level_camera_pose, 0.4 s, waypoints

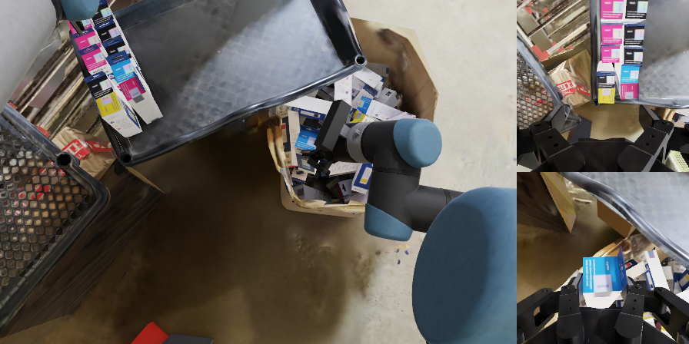R 118 867 231, -46 86 22, 42 -1 91, 41. L -340 634 345, 5 99 -11, 90 0 43, 85. Camera 964, 0 98 19, 100 0 0
R529717308454586522542499591041 L415659336505599489590500543085

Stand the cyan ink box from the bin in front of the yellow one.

R521677316481586548580485558020 L415658336505599489590500543085
